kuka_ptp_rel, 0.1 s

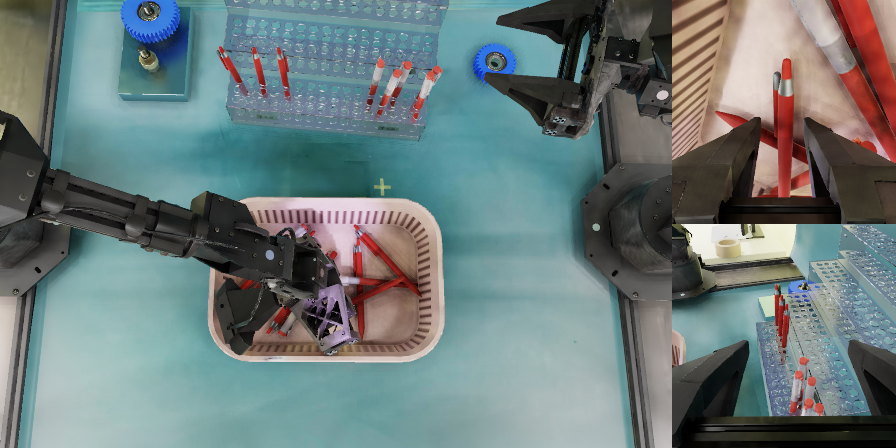R joints -46 -40 64 -64 -34 56, 145 -182 268, 26 96 -12, 96 -27 0, 63. L joints -10 24 13 -12 29 155, -112 -17 21, -17 -36 -92, 89 35 -30, 25. Camera -161 6 793, 21 -2 -98, 0 -100 2

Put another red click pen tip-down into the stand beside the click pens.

R: GRIP(63.5)
L: PTP_REL {A1 0.05, A2 -0.07, A3 0.01, A4 -0.03, A5 0.06, A6 0.11}
L: GRIP(24.6)
